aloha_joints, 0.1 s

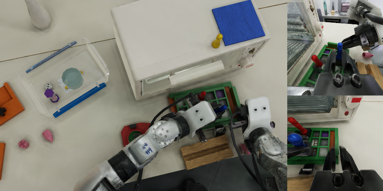R joints 9 -62 -3 -23 73 26 -20, 264 -258 27, 78 0 -63, 0 -100 0, 9. L joints -59 5 -57 21 -32 15 -12, 266 -198 61, 22 -93 -29, -97 -22 -2, 10. Camera 142 16 819, 25 -5 -97, -21 -98 0
[-1.035, 0.092, -0.990, 0.366, -0.564, 0.257, -0.214, 0.13, 0.153, -1.088, -0.051, -0.398, 1.281, 0.458, -0.341, 0.10]

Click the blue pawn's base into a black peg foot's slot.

[-0.991, 0.028, -0.996, 0.608, -0.487, -0.099, -0.339, 0.00, 0.153, -1.088, -0.051, -0.398, 1.281, 0.458, -0.341, 0.00]
